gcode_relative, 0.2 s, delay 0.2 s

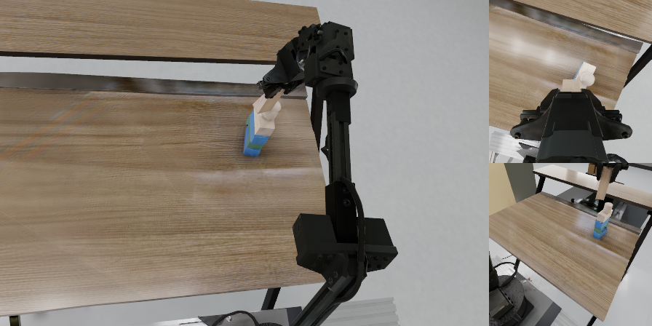R 388 -27 235, 19 7 -98, 31 -95 -1, 28. Camera -2 249 797, 40 -31 -86, -13 -95 28

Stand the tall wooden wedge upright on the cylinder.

G91 G1 X3.9 Y-4.4 Z0.4 A0.0 B0.0 C-1.7 S14.9
